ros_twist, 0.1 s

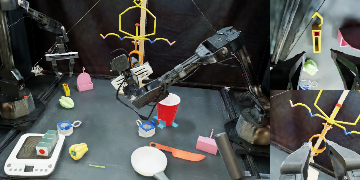R 100 25 251, 93 27 26, 11 -87 49, 25. L 262 362 82, -20 -11 -97, 51 -86 -1, 45. Camera -808 -98 618, 88 9 -47, 12 -99 4

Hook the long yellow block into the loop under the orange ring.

right_twist: {linear: {x: 0.000, y: 0.000, z: 0.000}, angular: {x: 0.00, y: 0.00, z: 0.00}}
right_gripper: {position: 0.025}
left_twist: {linear: {x: -0.006, y: -0.002, z: -0.027}, angular: {x: -0.06, y: 0.05, z: -0.02}}
left_gripper: {position: 0.046}
